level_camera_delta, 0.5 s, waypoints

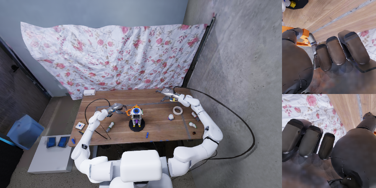R 198 955 788, -32 86 39, 44 50 -75, 89, tips -57 -105 237, -61 -211 242, -20 -140 138, -1 -142 133, 16 -149 128. L -149 1105 693, 49 87 -5, 13 -2 99, 11, tips -79 152 210, -80 176 215, -43 152 124, -25 150 119, -8 162 111. Camera 1284, 1 76 65, 100 -1 0

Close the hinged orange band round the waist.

R500500500502499499502t500500500i500501500 L511496489500500500489t500499500m500500500
